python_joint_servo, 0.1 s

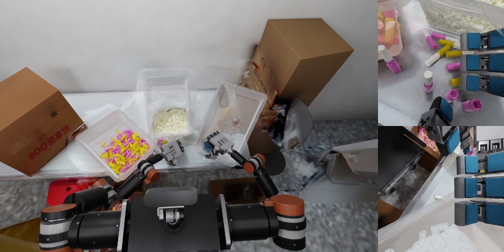R joints 122 -82 63 83 -133 26 -7, 439 -188 178, -23 29 -93, -97 -9 21, 3, tips -99 -73 130, -85 -89 119, -55 -96 105, -30 -110 99. L joints -116 -104 -44 64 154 20 51, 504 42 40, 32 44 -84, 87 -50 7, 26, tips -101 68 134, -94 107 131, -67 120 128, -39 132 120. Camera -103 -37 1370, 53 -4 -84, -5 -100 1
right.servo_j([2.127, -1.423, 1.091, 1.454, -2.318, 0.462, -0.117])
right.gripper.move(0.003)
right.move_thumb(-0.099, -0.073, 0.130)
right.move_index(-0.085, -0.089, 0.119)
right.move_middle(-0.055, -0.096, 0.105)
right.move_ring(-0.030, -0.110, 0.099)
left.servo_j([-2.024, -1.807, -0.766, 1.117, 2.691, 0.343, 0.883])
left.gripper.move(0.026)
left.move_thumb(-0.101, 0.068, 0.134)
left.move_index(-0.094, 0.107, 0.131)
left.move_middle(-0.067, 0.120, 0.128)
left.move_ring(-0.039, 0.132, 0.120)

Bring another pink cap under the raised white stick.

right.gripper.move(0.002)
right.move_index(-0.085, -0.090, 0.119)
left.servo_j([-2.040, -1.811, -0.753, 1.071, 2.660, 0.309, 0.902])
left.gripper.move(0.028)
left.move_thumb(-0.101, 0.069, 0.133)
left.move_index(-0.094, 0.107, 0.130)
left.move_middle(-0.066, 0.120, 0.127)
left.move_ring(-0.038, 0.131, 0.119)
